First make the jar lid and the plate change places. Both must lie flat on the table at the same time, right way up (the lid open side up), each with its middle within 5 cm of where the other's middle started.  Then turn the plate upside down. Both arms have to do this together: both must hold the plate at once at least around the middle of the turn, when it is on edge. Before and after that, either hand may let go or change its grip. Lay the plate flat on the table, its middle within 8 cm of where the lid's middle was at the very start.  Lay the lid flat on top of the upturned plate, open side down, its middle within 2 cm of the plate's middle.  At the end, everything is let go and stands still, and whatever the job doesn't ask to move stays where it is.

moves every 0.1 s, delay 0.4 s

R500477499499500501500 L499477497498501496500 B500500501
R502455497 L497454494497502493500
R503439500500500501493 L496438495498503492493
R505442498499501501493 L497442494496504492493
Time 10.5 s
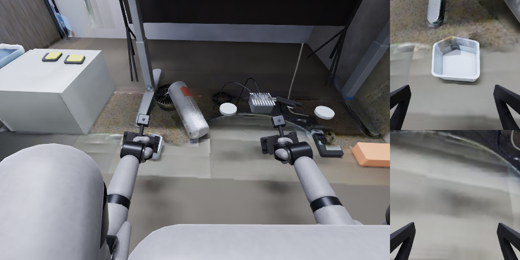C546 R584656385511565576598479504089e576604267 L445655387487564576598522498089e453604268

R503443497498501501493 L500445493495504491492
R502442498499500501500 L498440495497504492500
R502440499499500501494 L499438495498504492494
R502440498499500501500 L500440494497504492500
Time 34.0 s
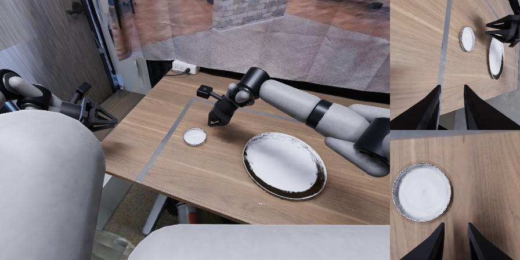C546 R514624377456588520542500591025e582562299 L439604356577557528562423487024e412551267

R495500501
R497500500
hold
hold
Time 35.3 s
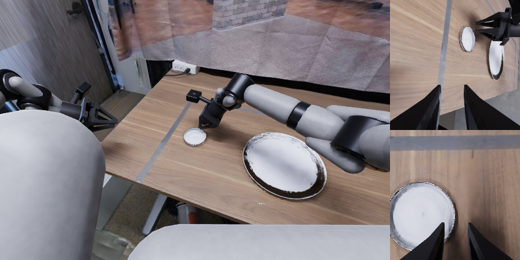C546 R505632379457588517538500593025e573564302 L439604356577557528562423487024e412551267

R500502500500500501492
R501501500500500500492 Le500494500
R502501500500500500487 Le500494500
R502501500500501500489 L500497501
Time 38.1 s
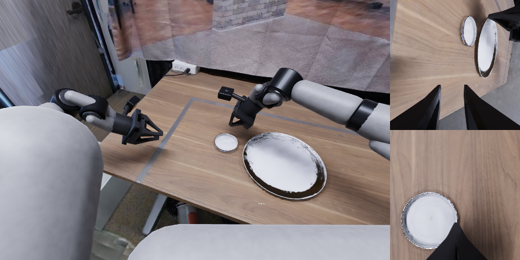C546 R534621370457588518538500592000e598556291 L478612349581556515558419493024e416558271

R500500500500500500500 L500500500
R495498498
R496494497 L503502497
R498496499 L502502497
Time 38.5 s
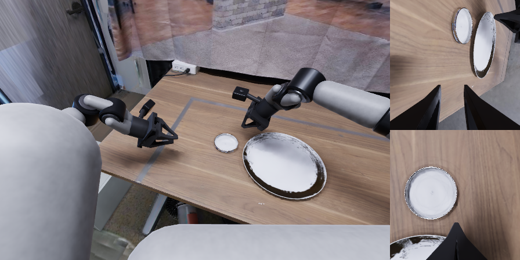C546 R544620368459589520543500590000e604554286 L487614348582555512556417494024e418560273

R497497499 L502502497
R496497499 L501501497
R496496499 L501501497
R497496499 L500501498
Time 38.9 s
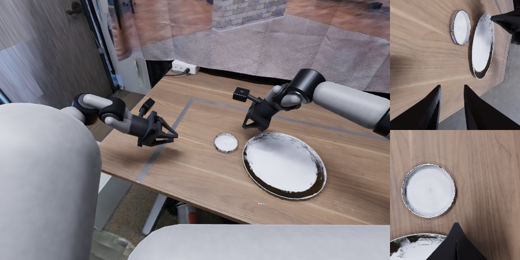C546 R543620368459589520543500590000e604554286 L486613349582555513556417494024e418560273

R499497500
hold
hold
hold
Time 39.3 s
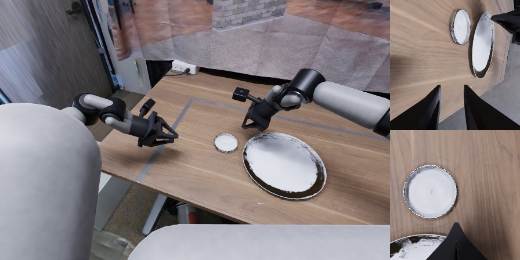C546 R542620367458589519542501591000e604554286 L486613348582555512556418494024e418561273

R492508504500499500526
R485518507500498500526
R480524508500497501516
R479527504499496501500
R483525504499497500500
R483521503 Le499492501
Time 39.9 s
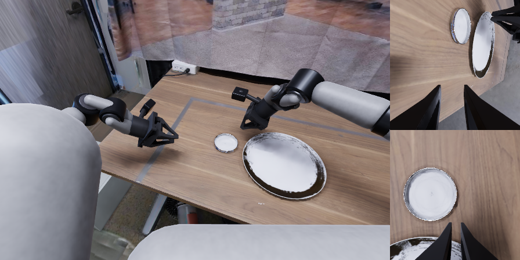C546 R540622370457588520542500591024e602556288 L486613348582555512556418494024e418561273

R487516502 Le499492501
R491514500 L499495504
R497510499 L497494507
R499507498 L499497503
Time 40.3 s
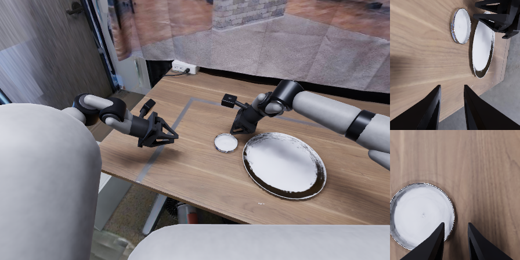C546 R533630372456588519539500592025e596561291 L487614347582556510556418494024e418560273

R500505498500499500492
R500504499500499500492
R501504498499499499487
R502503499499499499489
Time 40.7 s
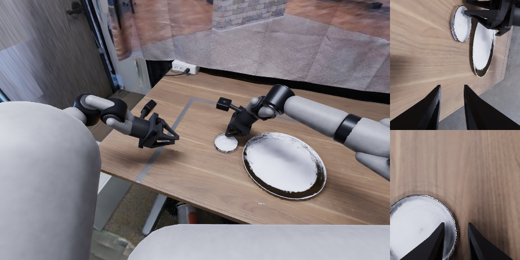C546 R531633373456588518539500592025e593564292 L486614348583555511556417494024e418560273

R501502499500499499491
hold
hold
hold
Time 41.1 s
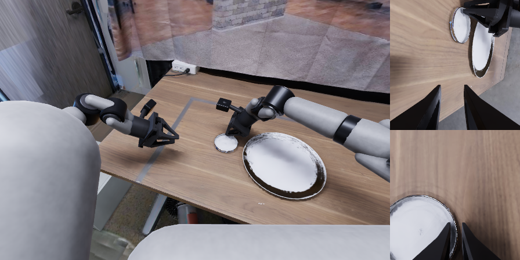C546 R531634372456588518538500592004e593564292 L486613348583555512556417494024e418559274

hold
R503492499
R505484499
R511478499 L515502497498501500500
R515476500 L529505494497501500500
R518477500 L538507493497502500500
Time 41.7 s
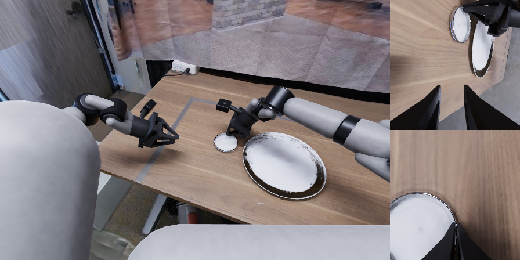C546 R531634372456588518537500593003e594563292 L486613348583555512556417494024e418560274

R513485500 L524503496e507497510
R517487496 L524501496498502500500e507493511
R523486491 L529500498498502500500
R531484490 L536502497497502499500
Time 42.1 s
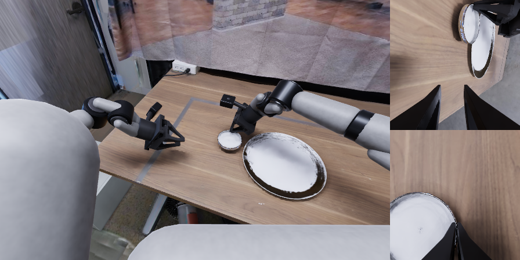C546 R535627371456588518536499593003e598559290 L494616346583555509556417496024e420560276

R523489495 L525503495497502500500
R521490492500502501498 L522506497e510496512
R524489487500502502498 L525509499498500502500e513495514
R532489488500504500498 L533506497498502500500
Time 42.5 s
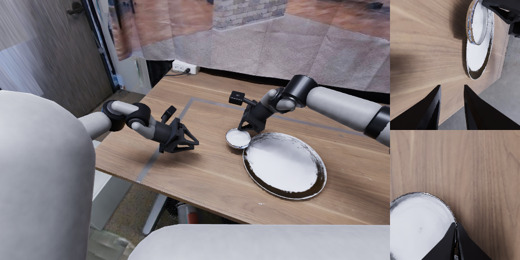C546 R544623368457588518537500593003e604555286 L506617344584554505554416497024e424561280

R536492489500508499498 L537504500499502498500
R532491489500511500498 L535510500499501500500
R527492490500510500498 L529513497498501500500e519502514
R529494491500512500498 L530514496e520501514
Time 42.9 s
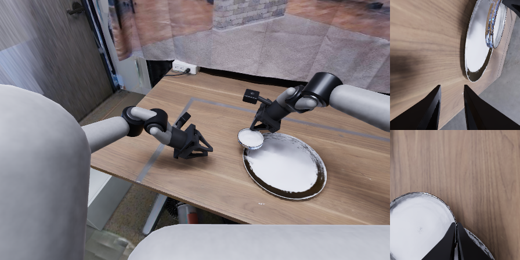C546 R554620364457588518539501592003e610550280 L517621342584554502554416499024e429563284

R529493490500514500498 L533509501499501499500
R527494491499513499498 L532503505
R530494490499514499498 L519501499
R533491489500516500498 L505501498
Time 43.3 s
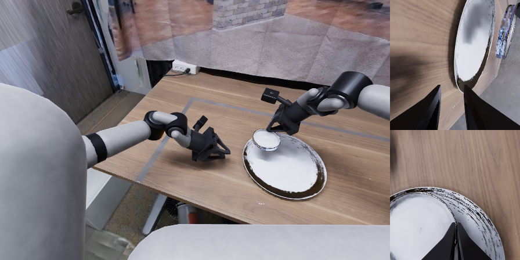C546 R564616360458587525551500586003e616545273 L528627340584554499554416501024e436566289

R526494491500512499498 L499504498e501490504
R525494492500511499498 L499503498e501489505
R521492492500512501498 L500497501
R525492493500512499498 L501494503
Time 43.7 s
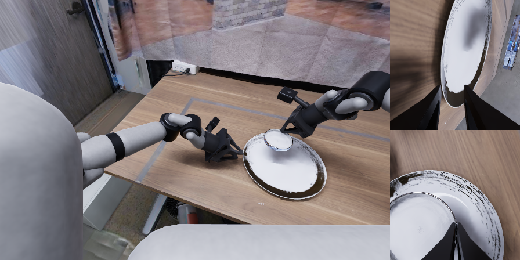C546 R575614356464588532568501574003e619540267 L537626342586551499551414499024e441568292

R516494497501507499498
R509495497501505500498 L500501498
R510495496501506500498 Le502491504
R512495496500506500498 L501498500e502490504
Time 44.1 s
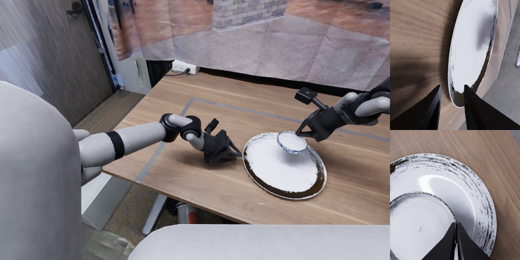C546 R585613352470588536579501562003e621534262 L536628342585553500553415500024e441566293

R510496496500505500498 L500498502
R508497498500504500498 L500499502
R508497498500504500498
R507496498500504500498
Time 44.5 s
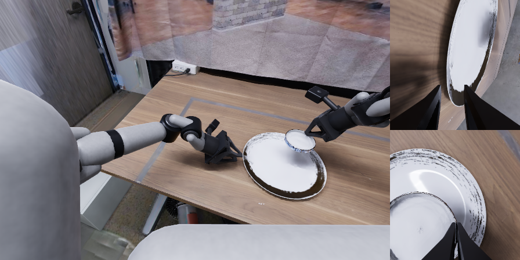C546 R589611351473588539583501556003e621530260 L537628341585553499553415500024e441565293

R508496498500504500498
R506497499501504500498
R504497500
R502497500
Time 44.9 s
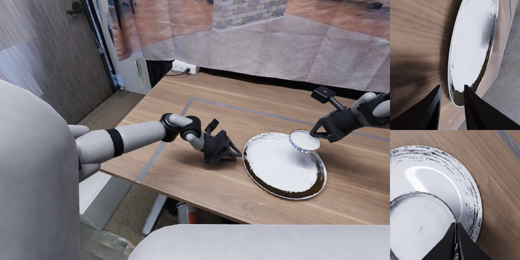C546 R592611350474588540585501552003e621528258 L536628342585552499552415500024e441564293

R500497500
R499497501
R499498500
R499498501
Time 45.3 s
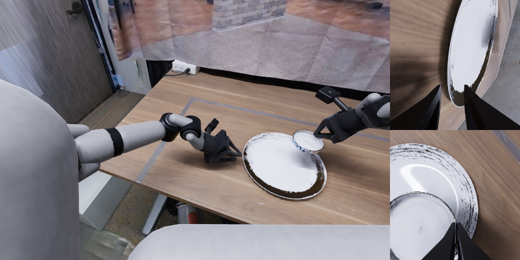C546 R594610350476588541587501550003e621527258 L536628342585552499552415500024e441564293

R500498501
hold
hold
L504505499500501499500
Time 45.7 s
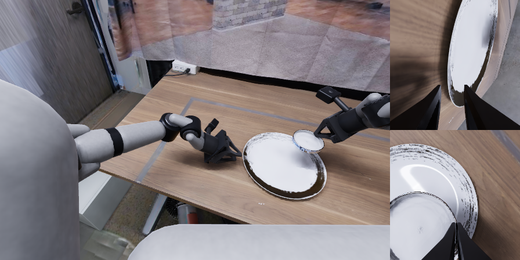C546 R593610350476588541587501549003e621527257 L536628342585552499552415500024e442564294

L508511498
L511511497
L513508496
L513506498
L513505498
L513503498
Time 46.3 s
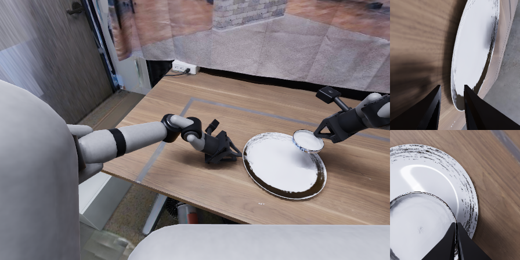C546 R593610350476588541587501549003e621527257 L538631342585552499552415500024e444565294

L513503497
L510504498
L507505497
L502506497
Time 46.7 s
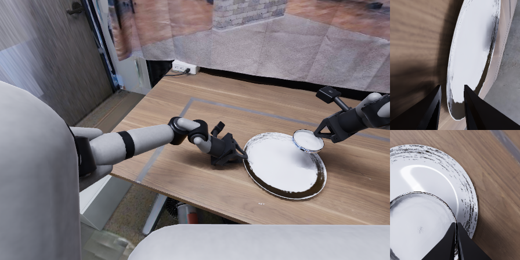C546 R593610350476588541587501549003e621527257 L543631342586550499550414500024e447567295

L499506497
L497506497500500502492
L497506497500500502492
L498503498500500502487
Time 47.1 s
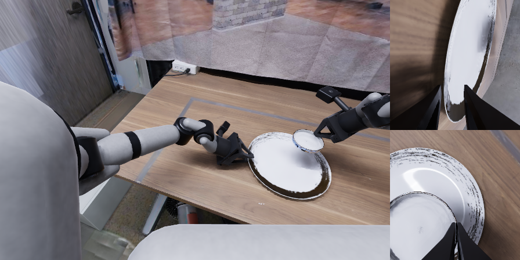C546 R593610350476588541587501549003e621527257 L547631342587549499549413500024e449568296

L499501500500500502489
L500500500500500500492
hold
hold
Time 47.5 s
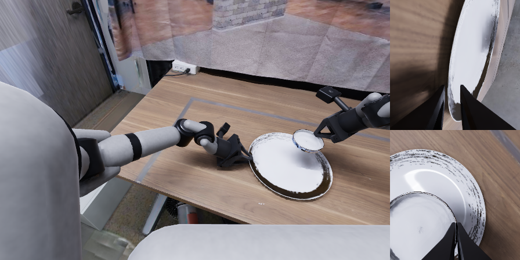C546 R593610350476588541587501549003e621527257 L546633342586551499551414500011e449569295

hold
L500493500500500496497
L500488500500500492497
L498481500500500489497
L497475499499500490497
L499482499499501494497
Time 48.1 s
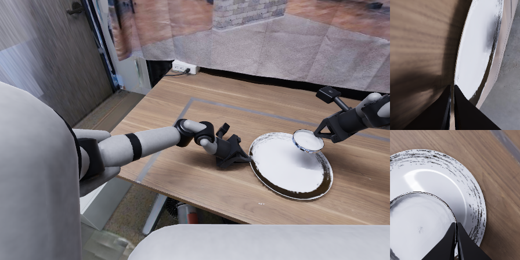C546 R593610350476588541587501549003e621527257 L546633342586551499551414500003e448569295

L501489500500501496497
L502493500
L502494501
L502494501
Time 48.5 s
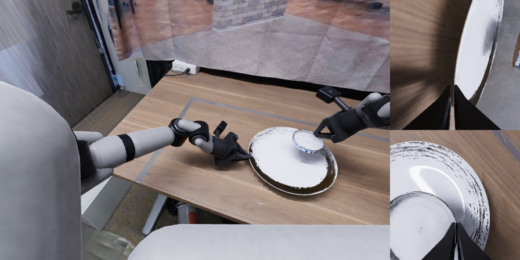C546 R593610350476588541587501549003e621527257 L544628341590543499543410500003e446568294

L502494501
L501495501
L501496500
L500497500
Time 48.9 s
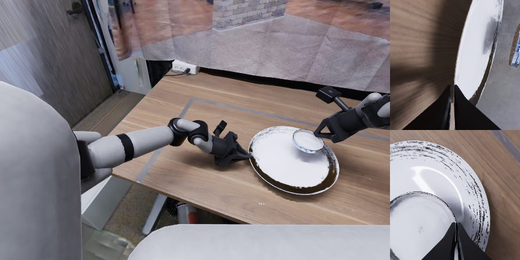C546 R593610350476588541587501549003e621527257 L545627341591542499542409500003e445568294

L500498500
L501497500
L501498500
hold
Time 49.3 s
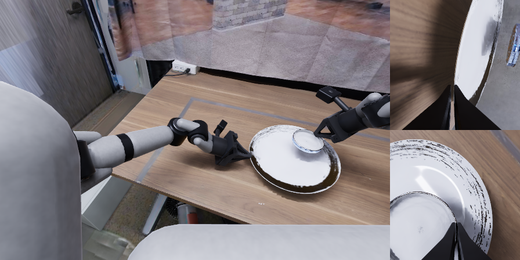C546 R593610350476588541587501549003e621527257 L545626341591541499541409500003e445568294

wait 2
L500505500500499503497
L500510500500499505497
L499513501500499507497
L499513501500499507497
L498511502500499505497
L497511502500499506497
L497513501500499507497
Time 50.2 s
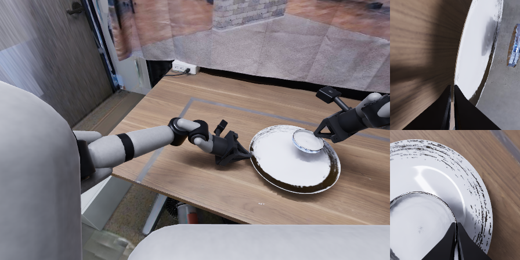C546 R593610350476588541587501549003e621527257 L546627341590543499543410500003e446568294

L498513501500499507497
L497511501500499506497
L497508501500499505521
L497506502500499504521
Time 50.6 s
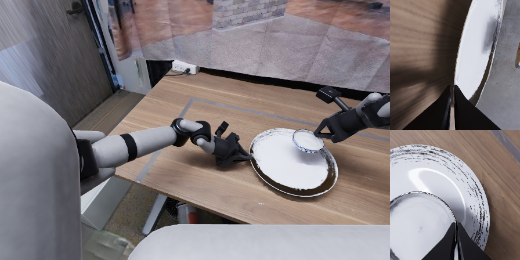C546 R593610350476588541587501549003e621527257 L546630341588547499547412500003e447568295

L498505502500499503517
L497505501
L497505501500499503500
L498504500
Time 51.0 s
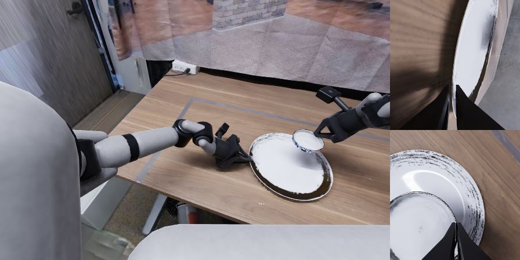C546 R593610350476588541587501549003e621527257 L546631341587549499549413500021e448569295

L498502500
hold
hold
hold
